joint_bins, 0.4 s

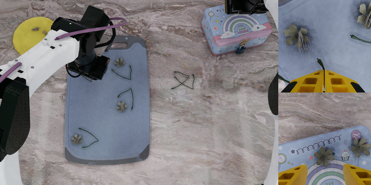R joints 3 134 125 -57 0 0, 552 -277 119, 41 1 -91, 5 -100 0, 45. L joints -24 118 88 -53 -2 -3, 380 141 46, 11 -1 -99, -36 -93 -3, 1. Camera -1 -10 871, 36 2 -93, 1 -100 -2

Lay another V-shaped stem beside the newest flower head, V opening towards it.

128 128 128 128 128 128 123 130 131 124 136 129 131 0
